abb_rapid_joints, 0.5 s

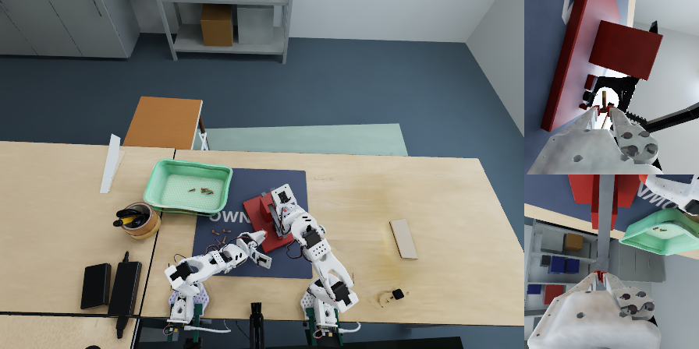R joints -37 -33 4 59 91, 204 -52 194, 72 42 -55, -52 85 -3, 0. L joints 50 -6 60 -38 18, 174 -22 72, 59 -76 -28, 37 -6 93, 8. Camera -103 -3 871, 52 -1 -85, 2 -100 2
T_ROB_R: MoveAbsJ [-36.9,-33.0,4.1,59.0,90.5], vmax, fine, tool0;
T_ROB_R: g_MoveTo 0.0;
T_ROB_L: MoveAbsJ [49.5,-6.5,60.0,-38.4,17.7], vmax, fine, tool0;
T_ROB_L: g_MoveTo 7.9;

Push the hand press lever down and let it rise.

T_ROB_R: MoveAbsJ [-37.0,-33.5,3.6,58.4,90.5], vmax, fine, tool0;
T_ROB_L: MoveAbsJ [37.3,-24.2,55.5,-9.0,20.2], vmax, fine, tool0;
T_ROB_L: g_MoveTo 0.0;
